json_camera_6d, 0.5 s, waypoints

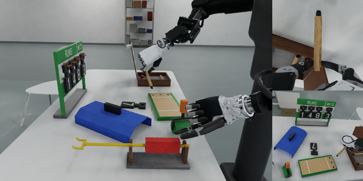R 52 -90 1015, -20 75 63, -88 14 -45, 12, tips -1 109 196, -2 156 203, -11 117 143, -31 122 144, -48 130 145. L 117 112 517, -83 55 -4, 0 7 100, 65, tips 26 87 198, 27 177 208, 31 119 145, 49 121 142, 66 128 140. Camera 370, 1 -93 -36
{"right": {"position": [0.052, -0.090, 1.015], "rotation": [0.428, 0.649, -0.629, -0.881, 0.143, -0.452], "gripper": 0.012, "thumb": [-0.001, 0.109, 0.196], "index": [-0.002, 0.156, 0.203], "middle": [-0.011, 0.117, 0.143], "ring": [-0.031, 0.122, 0.144], "little": [-0.048, 0.130, 0.145]}, "left": {"position": [0.117, 0.112, 0.517], "rotation": [-0.555, -0.829, 0.065, 0.005, 0.074, 0.997], "gripper": 0.065, "thumb": [0.026, 0.087, 0.198], "index": [0.027, 0.177, 0.208], "middle": [0.031, 0.119, 0.145], "ring": [0.049, 0.121, 0.142], "little": [0.066, 0.128, 0.140]}}

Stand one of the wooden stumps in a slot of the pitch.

{"right": {"position": [0.050, -0.074, 1.003], "rotation": [0.444, 0.676, -0.588, -0.870, 0.169, -0.464], "gripper": 0.002, "thumb": [-0.001, 0.109, 0.196], "index": [-0.002, 0.156, 0.203], "middle": [-0.011, 0.117, 0.143], "ring": [-0.031, 0.122, 0.144], "little": [-0.048, 0.130, 0.145]}, "left": {"position": [0.117, 0.112, 0.517], "rotation": [-0.555, -0.829, 0.065, 0.005, 0.075, 0.997], "gripper": 0.072, "thumb": [0.026, 0.087, 0.198], "index": [0.027, 0.177, 0.208], "middle": [0.031, 0.119, 0.145], "ring": [0.049, 0.121, 0.142], "little": [0.066, 0.128, 0.140]}}
